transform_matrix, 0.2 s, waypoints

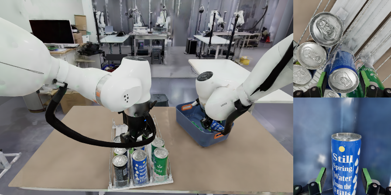R 554 -335 47, 20 -37 -91, 43 -80 42, 65. L 301 61 131, 0 1 -100, 73 -69 -1, 60. Camera -152 17 590, 88 2 -47, 3 -100 0
right matrix: 0.878 0.433 0.203 0.554 0.478 -0.798 -0.367 -0.335 0.003 0.420 -0.908 0.047; gripper: 0.065
left matrix: 0.689 0.725 -0.004 0.301 0.725 -0.689 0.008 0.061 0.003 -0.008 -1.000 0.131; gripper: 0.060

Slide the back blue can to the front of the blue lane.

right matrix: 0.878 0.439 0.191 0.555 0.478 -0.807 -0.347 -0.334 0.002 0.396 -0.918 0.040
left matrix: 0.689 0.725 0.002 0.301 0.725 -0.689 0.006 0.061 0.006 -0.003 -1.000 0.120; gripper: 0.061
